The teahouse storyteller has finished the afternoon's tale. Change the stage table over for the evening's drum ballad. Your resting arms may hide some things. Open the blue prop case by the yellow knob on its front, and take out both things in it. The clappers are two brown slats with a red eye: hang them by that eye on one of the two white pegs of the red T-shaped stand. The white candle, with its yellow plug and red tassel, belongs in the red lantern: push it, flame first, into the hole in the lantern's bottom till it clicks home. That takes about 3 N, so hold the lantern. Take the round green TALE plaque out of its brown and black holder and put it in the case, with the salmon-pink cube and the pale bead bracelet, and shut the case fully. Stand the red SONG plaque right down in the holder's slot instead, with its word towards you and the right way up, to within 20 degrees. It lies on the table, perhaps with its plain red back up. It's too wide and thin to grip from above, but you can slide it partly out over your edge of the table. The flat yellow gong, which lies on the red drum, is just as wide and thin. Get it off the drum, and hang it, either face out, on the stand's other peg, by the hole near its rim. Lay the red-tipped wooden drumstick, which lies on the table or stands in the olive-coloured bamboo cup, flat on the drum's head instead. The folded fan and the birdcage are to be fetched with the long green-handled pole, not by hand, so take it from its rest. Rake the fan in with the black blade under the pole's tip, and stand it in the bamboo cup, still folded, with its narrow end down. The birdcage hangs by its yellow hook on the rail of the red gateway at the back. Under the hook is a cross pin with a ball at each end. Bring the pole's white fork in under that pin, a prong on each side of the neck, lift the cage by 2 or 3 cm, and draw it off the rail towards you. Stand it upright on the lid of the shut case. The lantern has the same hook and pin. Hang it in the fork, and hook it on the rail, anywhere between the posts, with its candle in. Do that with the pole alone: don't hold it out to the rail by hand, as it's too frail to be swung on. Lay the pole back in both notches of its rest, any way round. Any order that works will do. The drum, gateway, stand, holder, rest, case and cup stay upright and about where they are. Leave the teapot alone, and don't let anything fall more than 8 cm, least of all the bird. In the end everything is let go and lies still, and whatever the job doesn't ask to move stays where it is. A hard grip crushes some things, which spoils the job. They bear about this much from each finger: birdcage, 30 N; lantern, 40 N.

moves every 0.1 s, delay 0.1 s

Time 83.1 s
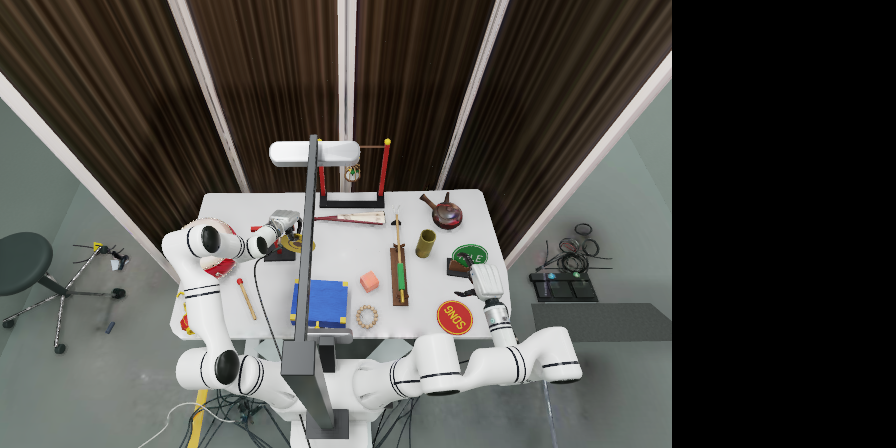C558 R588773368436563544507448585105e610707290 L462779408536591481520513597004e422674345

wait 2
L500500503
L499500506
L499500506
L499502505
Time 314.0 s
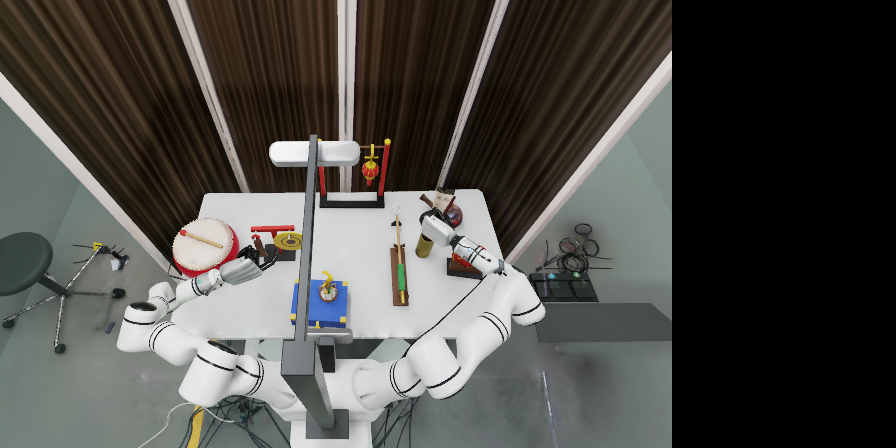C558 R577765418525551583404502528039e598709321 L438751381540531586589463472091e379718317

R498528499
R499528499
R499517499500500501540
R498506499500500500540
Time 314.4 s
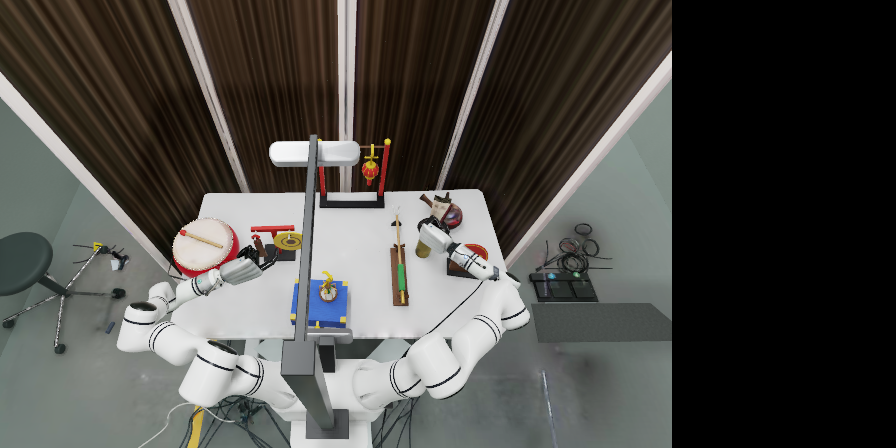C558 R577775417525551582404502528041e596719322 L438751381540531586589463472091e379718317

R499500500500500500532
R500499501500500500514
R501499501500500500507
hold
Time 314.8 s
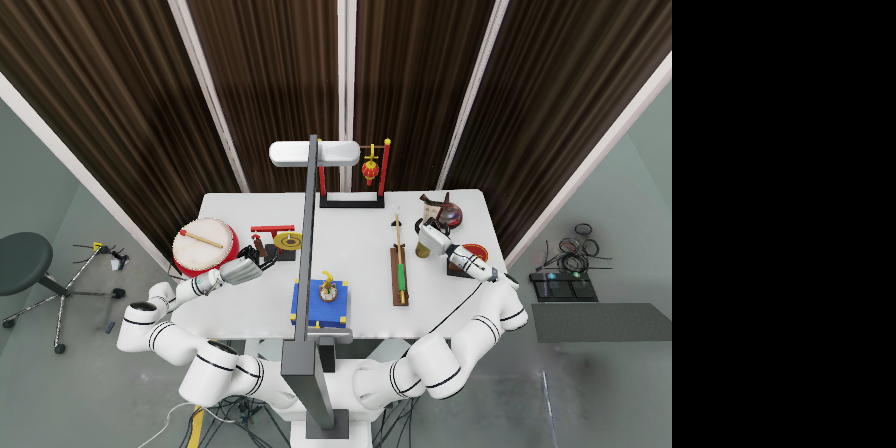C558 R577775417525551583404502528071e595720322 L438751381540531586589463472091e379718317

hold
hold
R496493489
R493486477
